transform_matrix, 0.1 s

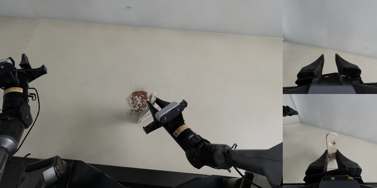R 244 -2 174, 74 62 -25, 64 -77 1, 23. L 304 429 279, 91 38 -16, 39 -92 1, 35. Camera -24 17 790, 43 3 -90, 9 -100 1
right matrix: 0.183 0.643 0.743 0.244 0.165 -0.766 0.622 -0.002 0.969 0.009 -0.247 0.174; gripper: 0.023
left matrix: 0.140 0.389 0.911 0.304 0.074 -0.921 0.382 0.429 0.987 0.014 -0.158 0.279; gripper: 0.035

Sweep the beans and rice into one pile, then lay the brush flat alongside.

right matrix: 0.181 0.647 0.741 0.246 0.167 -0.762 0.625 0.000 0.969 0.010 -0.246 0.164; gripper: 0.000
left matrix: 0.140 0.388 0.911 0.304 0.073 -0.921 0.382 0.429 0.987 0.013 -0.157 0.279; gripper: 0.036
